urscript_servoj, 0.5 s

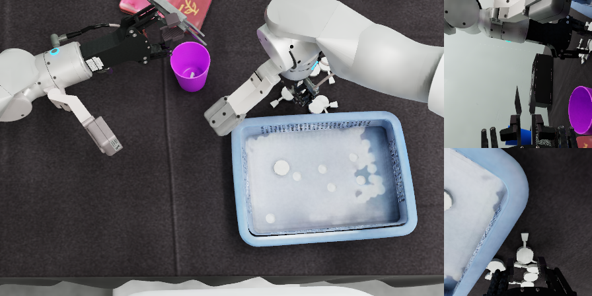R joints 87 27 -114 -86 0 27 63, 445 -123 33, 11 -12 -99, 81 59 2, 34. L joints -54 43 90 -66 37 -39 43, 494 65 150, 36 -93 7, -12 -12 -99, 26. Camera 132 8 846, 25 -2 -97, 0 -100 2
servoj([1.5250, 0.4763, -1.9874, -1.5059, 0.0086, 0.4630, 1.1024]) # right
rq_move(135) # right
servoj([-0.9435, 0.7531, 1.5673, -1.1549, 0.6482, -0.6874, 0.7429]) # left
rq_move(162) # left

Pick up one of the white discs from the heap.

servoj([1.5369, 0.4447, -2.0530, -1.4729, 0.0634, 0.4545, 1.0453]) # right
rq_move(138) # right
rq_move(167) # left
